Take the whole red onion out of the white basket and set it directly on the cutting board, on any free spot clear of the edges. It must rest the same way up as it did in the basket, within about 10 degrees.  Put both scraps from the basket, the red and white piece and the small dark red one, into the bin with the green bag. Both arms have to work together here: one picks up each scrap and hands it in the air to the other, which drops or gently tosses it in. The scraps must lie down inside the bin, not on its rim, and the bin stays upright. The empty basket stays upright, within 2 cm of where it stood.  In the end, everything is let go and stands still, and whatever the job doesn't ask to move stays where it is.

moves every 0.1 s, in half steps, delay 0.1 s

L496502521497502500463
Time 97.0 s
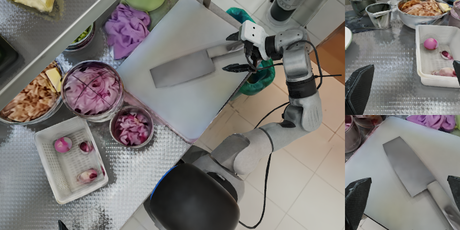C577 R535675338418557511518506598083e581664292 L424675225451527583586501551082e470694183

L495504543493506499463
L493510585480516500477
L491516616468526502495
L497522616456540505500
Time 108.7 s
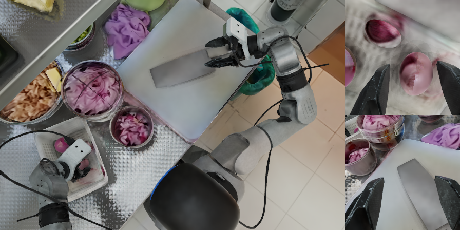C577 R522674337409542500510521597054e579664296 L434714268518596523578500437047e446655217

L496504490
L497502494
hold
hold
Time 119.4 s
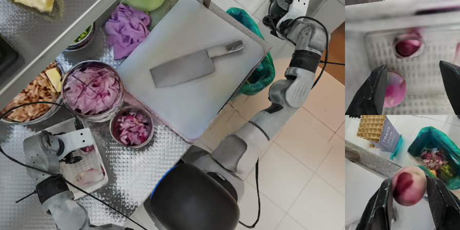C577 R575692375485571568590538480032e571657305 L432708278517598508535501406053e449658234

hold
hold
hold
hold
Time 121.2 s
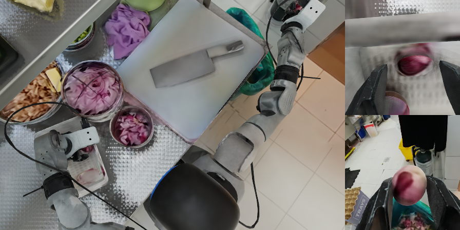C577 R602693390535527590586529457032e570676304 L433716280516598509538502408053e449661235

R511492503504502490490
R503490503501500493490
R500490503
R497492503
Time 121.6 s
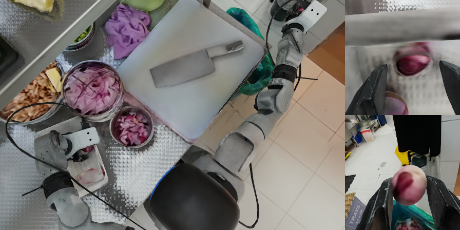C577 R604693390539524589585528456032e569676305 L433716280516598508538501408053e449660235

R499492501
R497494503
R497496503
hold
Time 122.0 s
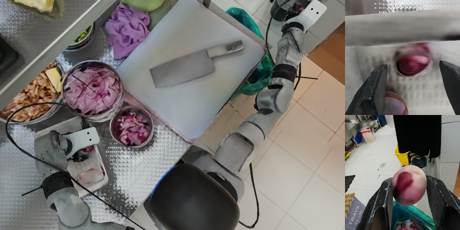C577 R604692391539523589586527456032e569676305 L433716280517598508539501408053e449660235

hold
hold
R500500500500500500516 L500500500499500501460
R500500500500500500516 L500500500499498501460
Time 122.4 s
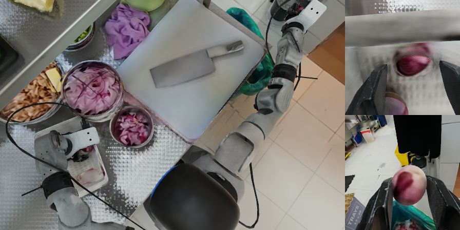C577 R604692391539523589586526456033e569676305 L434716280517598508538501408046e449660235

R500500500500500500513 L499500501500498500461
L497500500500500500463
L497500500500500500463
L499500499500498500463
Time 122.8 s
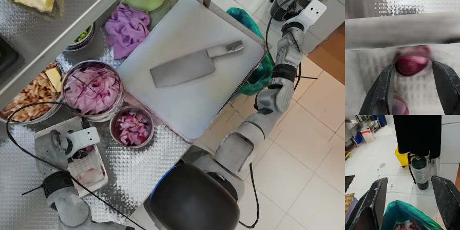C577 R604692391539523589586526456047e569676305 L433716280516598508538502408037e449660236

hold
R477496495499488501500 L501478496
R456490491497478503500 L501454493503502500490
R405476487496454510500 L503408489506502500490
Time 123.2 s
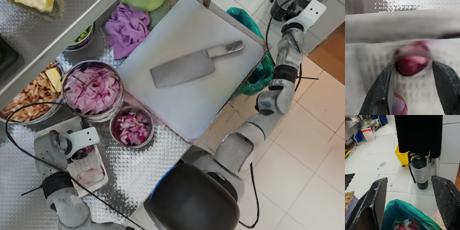C577 R603692390536524590588524458047e570676304 L433714279516598508539501408037e449658234

R367468483495436517500 L505376486510504498490
R344462475493426519500 L531362496520510497490
R338458473492422520500 L555366509531516494490
R341460464492422520500 L596394533545526490490
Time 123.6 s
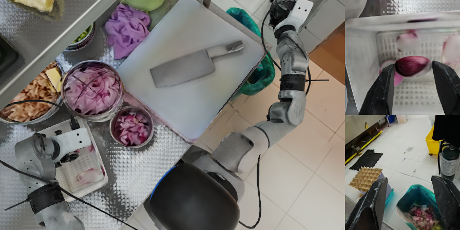C577 R581688387500530596596528492047e577675297 L435692278516597517537510408037e449648228

R348462457492424520500 L623422554555532489490
R350462448493424521500 L633448580562532493490
R354462441493426521500 L631458597565528496490
R361466431496428521500 L616466613564520497490
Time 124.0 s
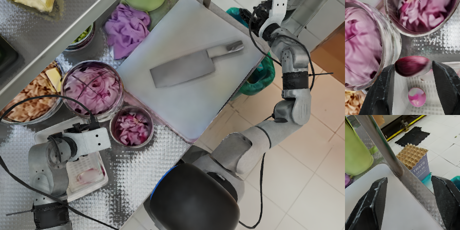C577 R553682379454533582586537534047e578670297 L454679287525586544523539411037e451643221

R364468425498428523500 L605470625564514500490
R369474417498430523500 L591476634561508503490e502530574
R372474414498432523500 L577478637558502506490e509540586
R376476404498434523500 L562474632555498506490
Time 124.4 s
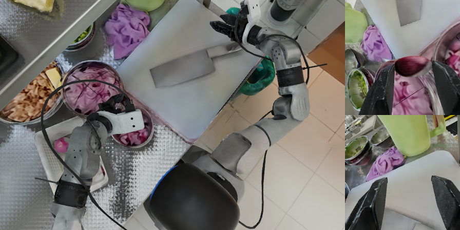C577 R528678366420527553560546566047e576668299 L473677309530567568515567427037e452645230

R380478399501434523500 L548466623555494506490
R386480394501436525500 L526472591543494505490
R389480394501438525500 L514476563531496502490
R399482400502444524500 L501478534518496501490
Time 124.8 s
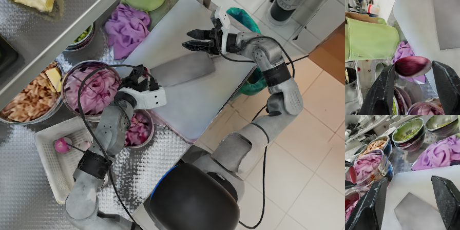C577 R505675348403516516523551583047e573670302 L483675328528548583512584447037e456651244

R409486407499450521500 L500484517510498501490
R435486432500462517500e468526522 L497486506506498500490
R454490453499474513500e472524518 L499488504
R481496479499488507500 L500486503
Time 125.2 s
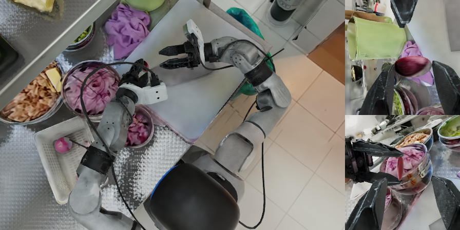C577 R490673333401506488492550586047e568673307 L483674331527545585513586451037e457652246

R494496492497496503500 L500486503
R500490500 L500490503
R500488500 L500494503
R500488500500500506500 L499496501
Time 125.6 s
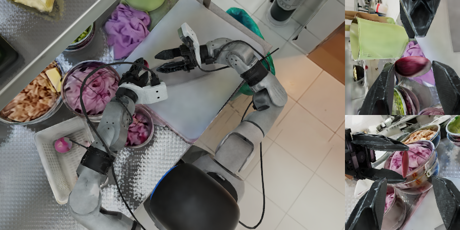C577 R488674331401506484489551585047e566675307 L483673331527543586513587452037e457652246

R500486500499500507500
R500486500
R500488500
R501494501
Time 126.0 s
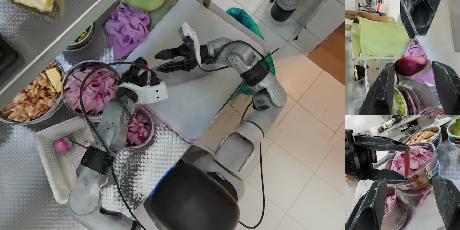C577 R488673331401504484488551585047e566675307 L483673331527543586513587452037e457652246

hold
hold
hold
hold
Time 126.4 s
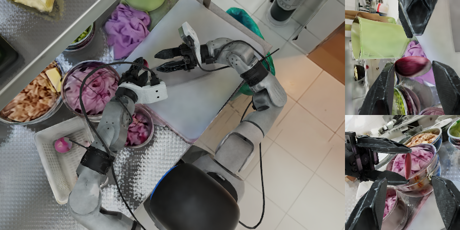C577 R488672331401503484488551585047e566675307 L483673331527543586513587452037e457652246

R486500500500500500481
R473500496500500500481
R457506492500500497490
R450510491
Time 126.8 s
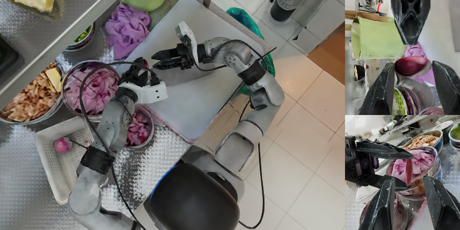C577 R485671331401503484487550586029e564676309 L483673331527543586513587452037e457652246

R457508490
R469510492
R484510493e489514503
R491506495e492512500
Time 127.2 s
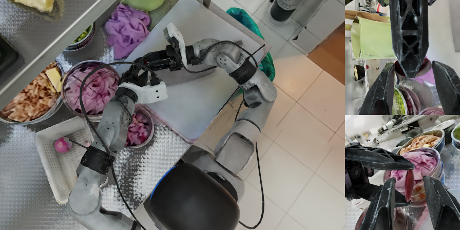C577 R479672330401503484488551585028e560677311 L483673331527543586513587452037e457652246

R498506496
hold
hold
hold
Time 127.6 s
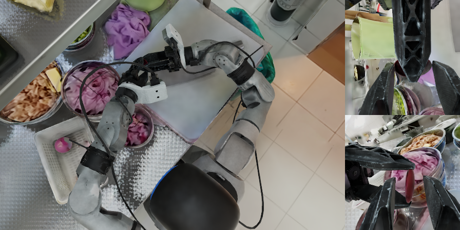C577 R478672329401503484488551585028e560678311 L483673331527543586513587452037e457652246

hold
R500500500500500500472
R500500500500500500472
R500500500500500500486
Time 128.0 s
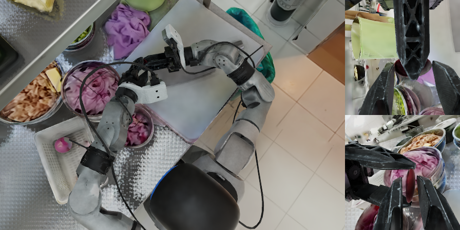C577 R478673329401504484488551585010e560678311 L483673331527543586513587452037e457652246

R500498497499500501494
R500498497499500501494
R500498497499500501494
hold
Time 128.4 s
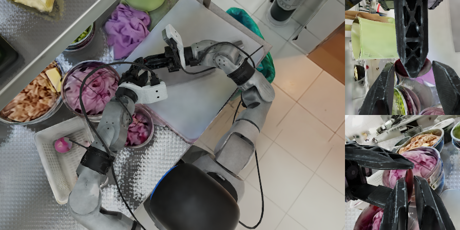C577 R478673329401504485489551586007e560678311 L483673331527543586513587452037e457652246

hold
hold
hold
L500500500501500501527
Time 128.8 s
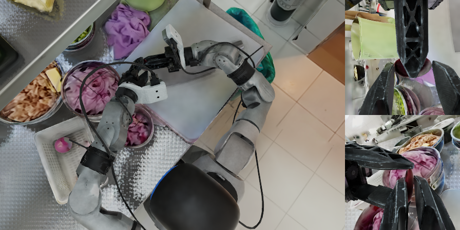C577 R478673329401504485489551585007e560678311 L483673331527543586513587452037e457652246

L500500500500500500527
L500500500500500500521
R500504508 L500502500500500500505
R500504508
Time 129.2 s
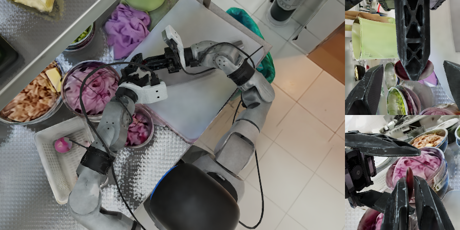C577 R478672328401503483487551585006e560678311 L483673331527543586513587453062e457652246

R500504506
R500502506
R521500507 L494492480
R543500510 L486482459
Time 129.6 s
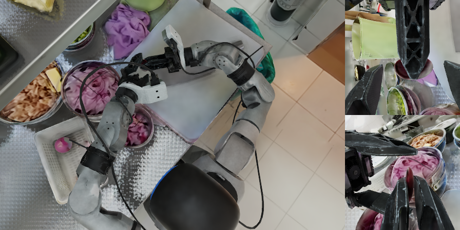C577 R478672329401503484488551585006e561678310 L483673331527543586513587453063e456651244

R581498534501512496495 L470478419491490486500
R606494554503522491495 L465476389484484473500
R616494578503536489495 L456494375474472458500
R615490591504544487495 L459512378466468448500
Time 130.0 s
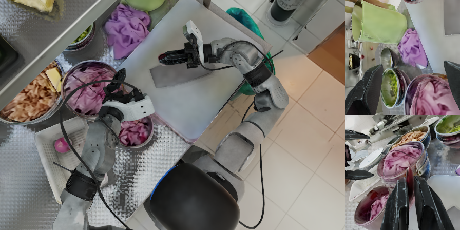C577 R493675336401509494499553585006e568675306 L473668316521544587526583451063e450649231

R614494598504548484495 L452526382462462441500e487518404
R615498599501550482495 L445530384460458440500e494522408
R620504598501552482495 L434530390459456444500
R624508596500556483495 L425528396459454450500
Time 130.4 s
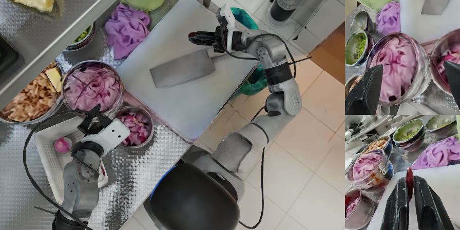C577 R514675353405519523530550581006e574670302 L460672295515556581565557449063e448651213

R628514589500560483495 L405544414455450460500
R631518586501564482495 L385556429450446471500
R635522579502570483495 L367570456447448491500
R640526576504574484495 L358578475448448505500
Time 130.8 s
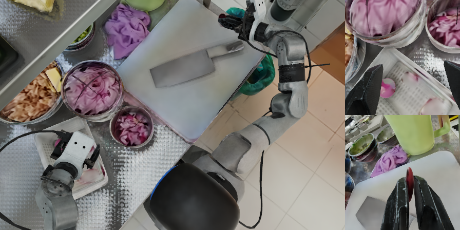C577 R536677370422528556562545564006e576668300 L442679280506574567588528462063e449650207

R642526566505576486495 L375592486455458512500
R643528562505578483495 L394598484463464512500e486536561
R638528552507578484495 L430580486476476508500e490538537
R635528546507578484495 L457554492486486506500
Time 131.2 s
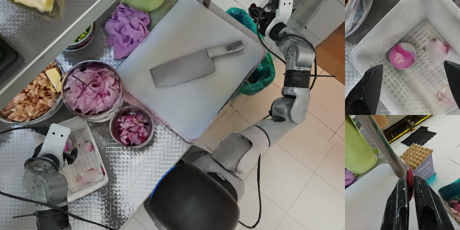C577 R561683382458530586588537529006e576672298 L423696278489589545594523476063e447653217

R634532539508580486495 L479518499496494507500
R632532535508580483495 L490508502
R625534528505574483495
R617530523504568482495
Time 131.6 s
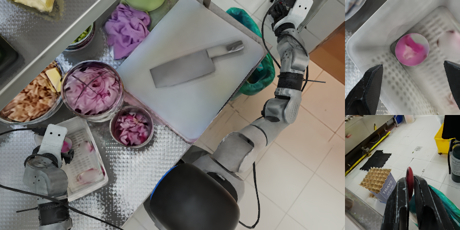C577 R585688390505526596593533486006e573678300 L419701277485590541595525480063e446656220

R589524514501550484495
R564514508501534484495
R537504502498516484495
R517500500497506486495
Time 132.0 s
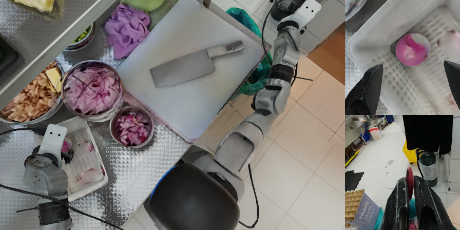C577 R599693393534524591586531460006e568678305 L419701277485590541594525479063e446656220

R504494501497500489495
R500490503498498490495
R499492501498498490495
R499490501498496490495
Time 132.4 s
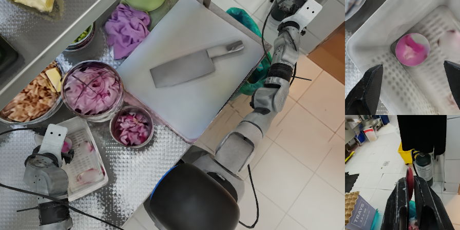C577 R601693392537524590586529457006e567677306 L419701277485590541594526479063e446656220

R496490504500496494495
R497496503
hold
hold
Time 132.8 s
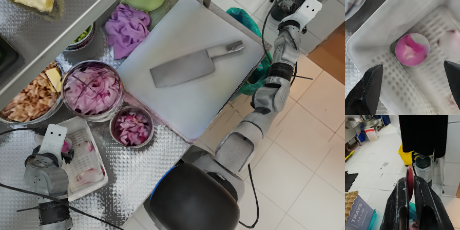C577 R600692393536523590587526459006e567677306 L419701277485590541594526479063e446656220

hold
R500500500500500500540 L497514506497500500500
R501500499500500500540 L495530511494500500500
R501502499500500500540 L488546516492498503500
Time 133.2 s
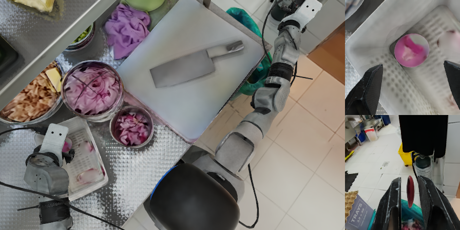C577 R600692393536523590587526459026e567677306 L420703278485591540594525478063e446657221

R500500500500500500540 L482550516490496504500
R497500500500500500532 L483540512493498504500
R500500500500500500517 L483526506
L486512500
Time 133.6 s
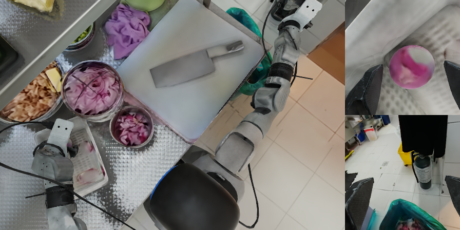C577 R600692393536523590587526459079e567677306 L419711281484592535594525477063e446660227

L493504502
L496500499
hold
hold
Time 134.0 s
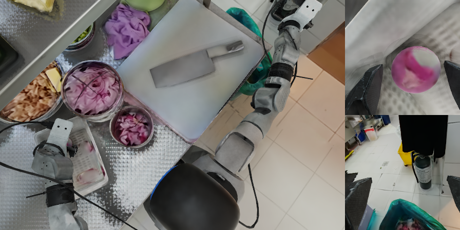C577 R600692393536523590587526459082e567677306 L418712282484592535594526477063e446661228

hold
hold
L499498499500498500460
L499498499500498500460
L499498499500498500460
